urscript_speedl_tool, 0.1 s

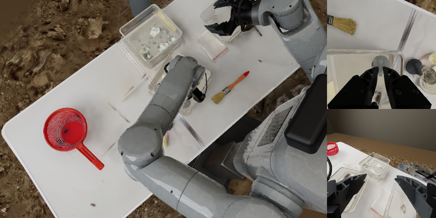R 171 821 524, -74 59 32, 36 -5 93, 79. L 78 1018 279, 3 100 -8, -53 -5 -84, 10. Camera 1060, 0 97 23, 100 0 0

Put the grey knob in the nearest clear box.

speedl(in_tool([0.000, 0.000, 0.000, 0.00, 0.00, 0.00]), a=5) # right
rq_move(0) # right
speedl(in_tool([0.002, 0.001, 0.006, 0.00, 0.06, 0.06]), a=5) # left
rq_move(184) # left
